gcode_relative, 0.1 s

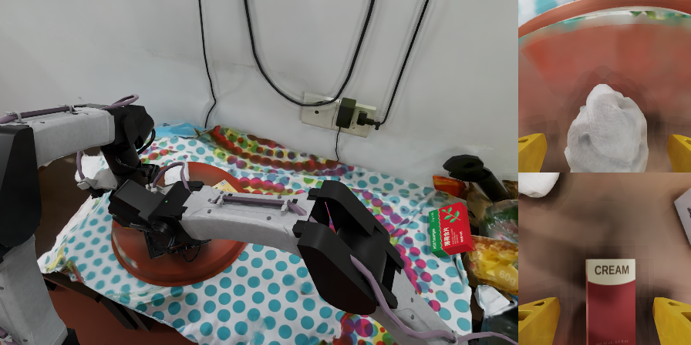R 268 166 61, 45 17 -87, 36 -93 1, 63. L 342 258 63, -1 0 -100, 100 -8 -1, 81. Camera -97 -6 674, 66 1 -75, 1 -100 0

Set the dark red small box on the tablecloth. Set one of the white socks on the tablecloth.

T1 G91 G1 X0.0 Y0.0 Z0.0 A0.0 B0.0 C0.0 S22.7
T2 G91 G1 X0.0 Y0.0 Z0.0 A0.0 B0.0 C0.0 S40.1
